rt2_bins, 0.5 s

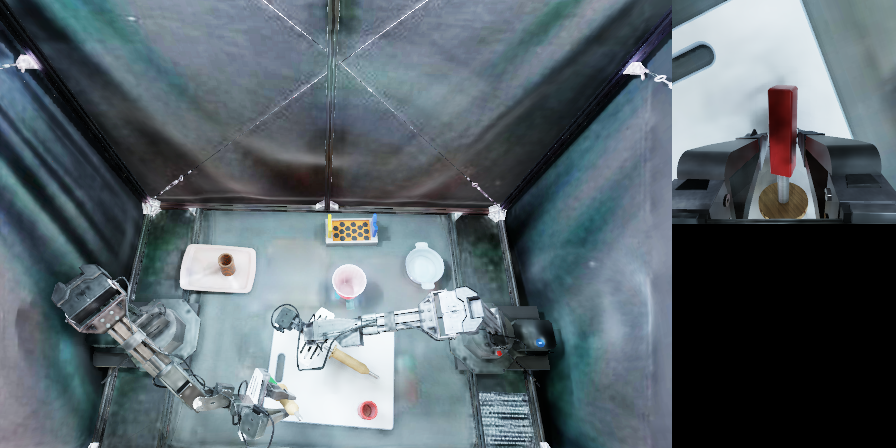R -21 27 60, 5 7 -100, 88 -47 1, 18. L -189 82 190, -7 -87 -49, 90 -26 35, 24. Camera -215 12 1253, 43 -3 -90, 0 -100 4

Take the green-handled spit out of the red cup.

0 128 124 112 126 130 128 255 128 128 128 128 128 128 255
